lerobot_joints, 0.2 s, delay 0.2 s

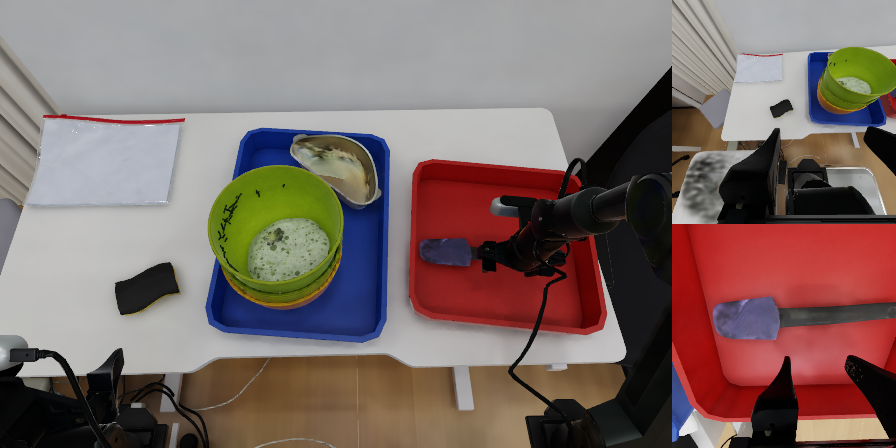R joints -1 120 -47 2 17 5, 304 -311 74, 7 -1 -100, -12 -99 0, 71. L joints 3 1 -29 0 73 3, 91 306 363, 71 3 -70, 0 -100 -3, 100. Camera 7 17 849, 45 -1 -89, -1 -100 0
{"right_j1.pos": -0.5, "right_j2.pos": 119.8, "right_j3.pos": -46.7, "right_j4.pos": 1.8, "right_j5.pos": 17.1, "right_j6.pos": 4.9, "right_grip.pos": 71, "left_j1.pos": 3.2, "left_j2.pos": 0.7, "left_j3.pos": -29.3, "left_j4.pos": -0.4, "left_j5.pos": 72.8, "left_j6.pos": 3.4, "left_grip.pos": 100}

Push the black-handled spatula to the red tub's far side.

{"right_j1.pos": -1.0, "right_j2.pos": 131.6, "right_j3.pos": -54.1, "right_j4.pos": 2.7, "right_j5.pos": 12.5, "right_j6.pos": 3.1, "right_grip.pos": 71, "left_j1.pos": 3.2, "left_j2.pos": 0.7, "left_j3.pos": -29.3, "left_j4.pos": -0.4, "left_j5.pos": 72.8, "left_j6.pos": 3.4, "left_grip.pos": 100}
